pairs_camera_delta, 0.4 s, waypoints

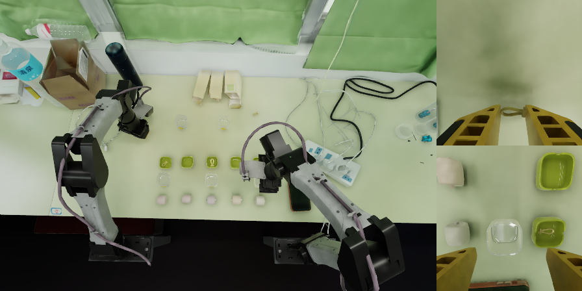R 150 103 828, -20 27 94, 2 -96 28, 67. L -307 -47 946, 2 38 93, 93 34 -15, 22. Camera 903, -1 -32 -95

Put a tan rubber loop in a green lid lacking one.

R: position x=+0 y=-6 z=-16 rotation rx=-0.8 ry=+0.2 rz=-0.1 grip=-1 | L: position x=-1 y=-21 z=-25 rotation rx=+3.8 ry=+0.2 rz=+0.4 grip=-11
